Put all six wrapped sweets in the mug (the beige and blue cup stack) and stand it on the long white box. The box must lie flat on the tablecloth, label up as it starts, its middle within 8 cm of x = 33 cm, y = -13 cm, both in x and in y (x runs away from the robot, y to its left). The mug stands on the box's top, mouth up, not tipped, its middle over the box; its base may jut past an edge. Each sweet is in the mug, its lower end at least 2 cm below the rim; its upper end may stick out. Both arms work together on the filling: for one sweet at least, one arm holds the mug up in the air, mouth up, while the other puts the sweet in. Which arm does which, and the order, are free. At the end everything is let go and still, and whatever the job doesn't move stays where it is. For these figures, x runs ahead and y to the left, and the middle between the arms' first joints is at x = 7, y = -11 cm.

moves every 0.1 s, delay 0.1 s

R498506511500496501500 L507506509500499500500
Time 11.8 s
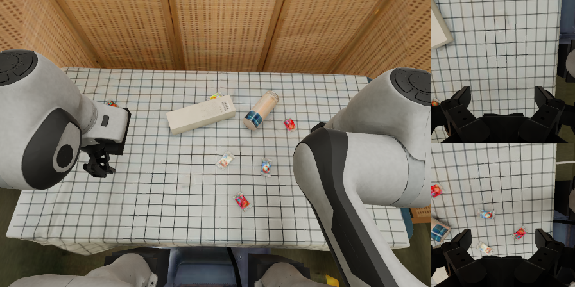C569 R563641287498600499491499400085e556555170 L439640294501600500493500400085e431556176

R497512522499492502500 L513511517500497500500
R495519534498488504500 L520518526500495500500
R493525542497486505500 L527524532499494500500
R492528548496485506500 L531527536498494500500
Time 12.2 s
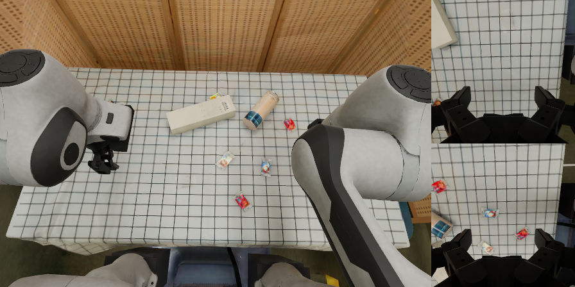C569 R562643293497600500500500400085e557553177 L442642298500600502496502400085e432554180

R492529550495485506500 L532528538497493500500
R492529551495484506500 L532528538497493499500
R492528551496484506500 L532527539497493499500
R492528551496484506500 L532527539497493499500
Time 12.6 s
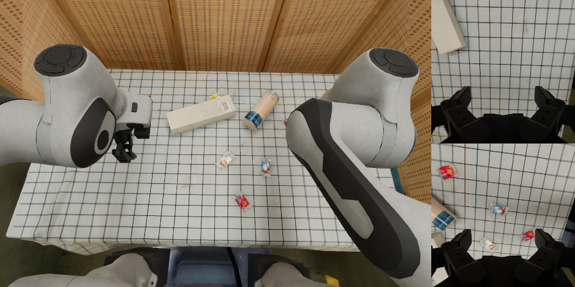C569 R560650305493600497515498401085e560549194 L450649308500600502501502400085e434550193

R492528551496484506500 L532527539498493499500
R492528551496484505500 L532527539498493499500
R492529552497485505500 L532528538498492499500
R492529552497485505500 L532528538498492499500
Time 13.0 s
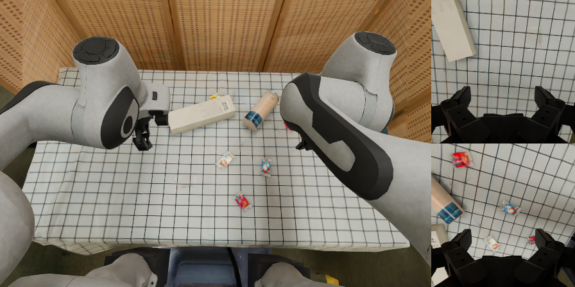C569 R559657317489599493530497405085e560548211 L457655317500600502507502400085e436548207

R492530552497484506500 L532528539498493499500
R492530552497484506500 L531528539498493499500
R492530552497484506500 L530529539498493500500
R493530551497484505500 L529529540499493500500
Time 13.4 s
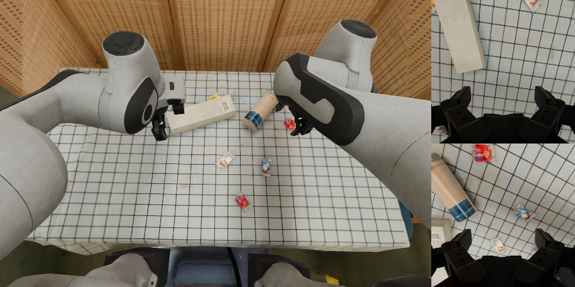C569 R557664330486598490544497410085e559551228 L465661326501600501513501401085e438548221

R492529550496484505500 L529529540499493501500
R491529549496484506500 L529529540499493501500
R490528548495484506500 L530529540499493501500
R490528548495484506500 L530530541499494501500
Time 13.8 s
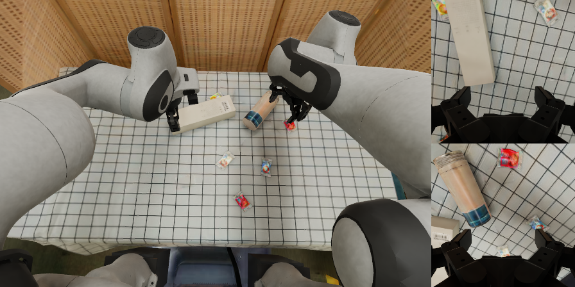C569 R556671343484598487557499418085e558557244 L473668336501600501519500402085e440551235

R490528548495484506500 L530530541499494501500
R491530548495484507500 L529531541499494501500
R492531547495485507500 L529531541499493501500
R493536542495486507500 L528532540500493501500
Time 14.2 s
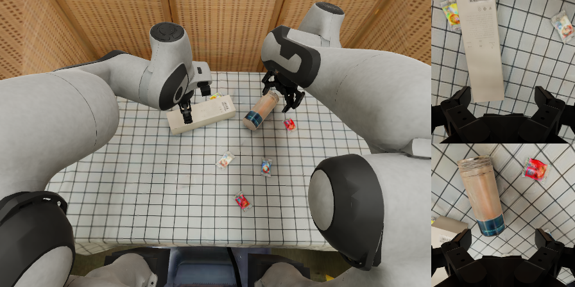C569 R554678355483597483569499427085e558566257 L480674345501600500524500403085e442556247

R494540537496488506500 L527533539500494501500
R495532526496492505500 L520527530500495501500
R496532517496495504500 L516529525500496501500
R496528510497497504500 L512529521500496501500
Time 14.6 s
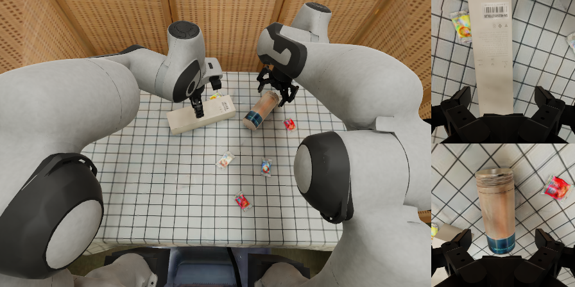C569 R553687364483596479575499433085e558575267 L487681353501600500529499404085e445561257

R497525506497498504500 L509528519500497501500
R497520504498498504500 L507524516
R497513504499499503500 L505522513
R497508504499499503500 L503520510
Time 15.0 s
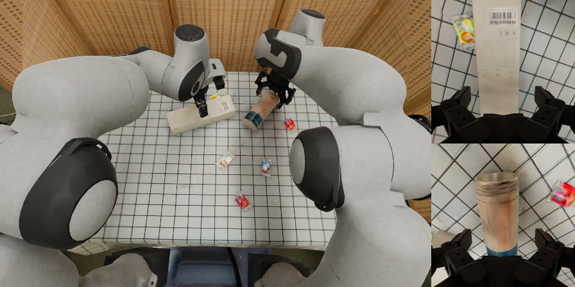C569 R553693364482596477576498435085e558579271 L489687356502600499530498405085e446565262

R497505504 L502519508
R497504504 L501518507
R497504503 L501517506
R497505503 L501517506
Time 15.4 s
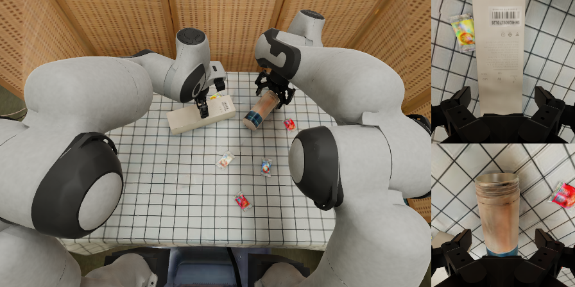C569 R553693364482596478576499435085e558580271 L489690356502600499530498405085e447567264

R498504502 L501517506
R499504501 L501514506
R499502500 L501512506
L501509506
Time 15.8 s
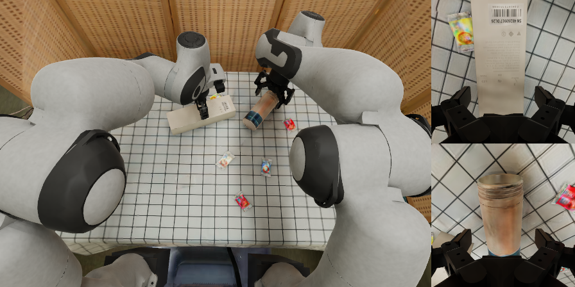C569 R553695365480595477576500435085e559581272 L489693356502600499530498405085e447568265

R499498499 L501507506
R499497499 L501506505
R500498499 L501507505
L502506504
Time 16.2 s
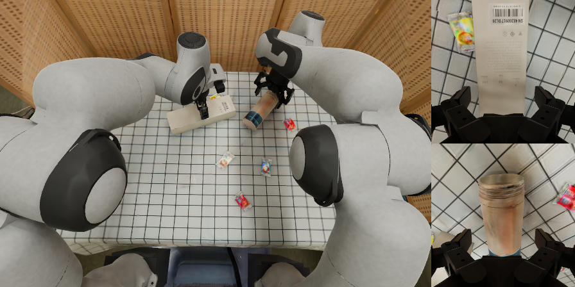C569 R552694365480595477576500435085e559582272 L489693357501600499531499405085e447569266

L501505503
L501503502
hold
hold
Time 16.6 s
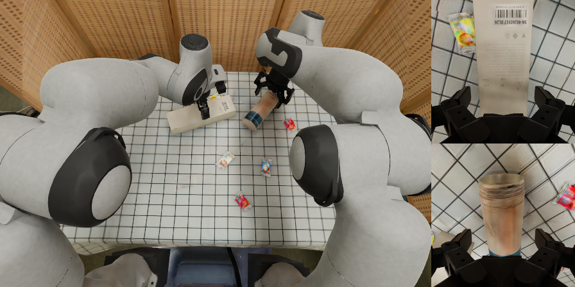C569 R552694365480595477576500435085e559582272 L490695358500600499531499405085e448570267

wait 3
L499499498
L499499498
L499499498
L499499498
L499499498
R499504497 L501504498
R497509496500498500500 L502509497
R497513495 L502509497
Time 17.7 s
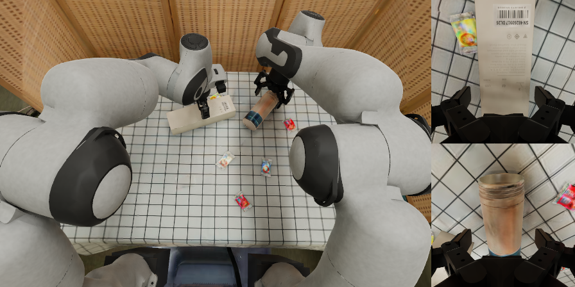C569 R552695365480595476576500435085e559582272 L490695358500600500531500405085e448570267

R496516496 L502508497
R495518498 L502507499
R494519500 L501505500
R494520501503499500500 L501504500
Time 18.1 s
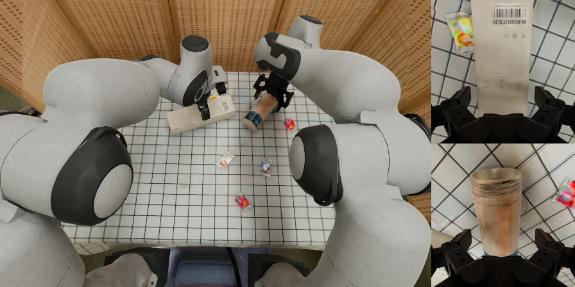C569 R552698362480594474577499436085e559582273 L490696357500600499531499405085e448570267

R494520502503499500500 L501504500
R494519502504499500500 L501504500
R495518503504499500500 L501503499
R495516503503499500500
